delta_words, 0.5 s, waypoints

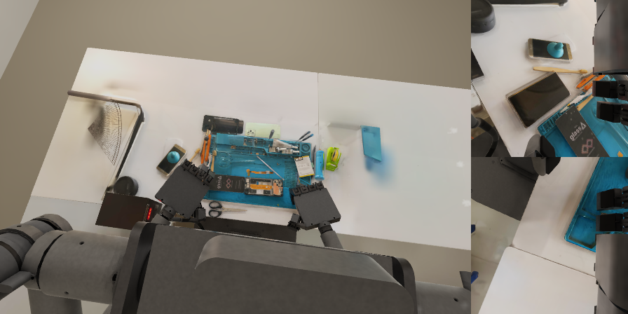R 251 994 70, 6 96 -28, -53 -21 -83, 71, tips -106 -35 153, -140 -108 149, -120 -131 148, -51 -80 42, -35 -101 40. L -152 885 144, -25 96 10, -10 -13 99, 76, tips -107 43 150, -142 125 146, -117 143 148, -47 84 40, -29 104 40. Camera 1035, 0 96 30, 100 0 0

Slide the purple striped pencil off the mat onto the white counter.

R right 5 up 8 away 8 cw 3 tipright 3 close 2t500500500i500500500m500500500r500500500l500500500 L left 1 down 2 tipaway 0 close 1t500500500i500500500m500500500r500500500l500500500
